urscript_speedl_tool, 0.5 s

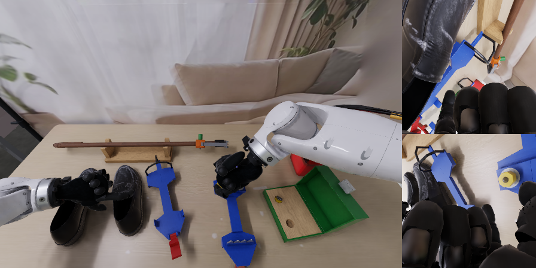R 68 469 262, 0 96 29, 88 -14 45, 40, tips -20 -125 203, 1 -177 208, -4 -124 119, -5 -129 104, 21 -117 96. L -287 532 258, 30 93 21, 88 -35 32, 82, tips -56 106 203, -30 207 204, -4 128 108, 4 136 94, 15 128 80. Camera 622, -1 72 70, 100 1 0

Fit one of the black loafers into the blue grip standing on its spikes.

speedl(in_tool([0.000, 0.000, 0.000, 0.00, 0.00, 0.00]), a=5) # right
rq_move(133) # right
set_thumb([0.000, 0.000, 0.000]) # right
set_index([0.000, 0.000, 0.000]) # right
set_middle([0.000, 0.000, 0.000]) # right
set_ring([0.000, 0.000, 0.000]) # right
set_little([0.000, 0.000, 0.000]) # right
speedl(in_tool([0.001, 0.001, 0.034, 0.00, 0.00, 0.00]), a=5) # left
rq_move(26) # left
set_thumb([0.000, 0.000, 0.000]) # left
set_index([0.000, 0.000, 0.000]) # left
set_middle([0.000, 0.000, 0.000]) # left
set_ring([0.000, 0.000, 0.000]) # left
set_little([0.000, 0.000, 0.000]) # left
